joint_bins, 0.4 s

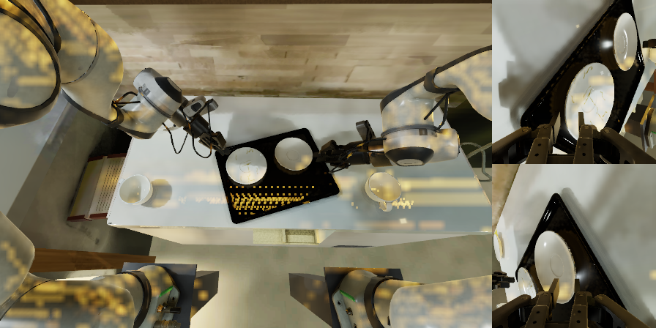R joints -5 16 -2 -147 87 136 -65, 437 -233 53, 26 66 -70, -27 -65 -71, 24. L joints 0 30 -6 -123 -47 122 57, 459 115 51, -31 -64 -71, -31 -63 71, 28. Camera 84 19 709, 44 2 -90, 2 -100 -1

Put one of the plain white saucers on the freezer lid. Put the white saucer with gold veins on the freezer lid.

129 128 127 128 128 128 128 70 127 128 128 128 128 128 128 82
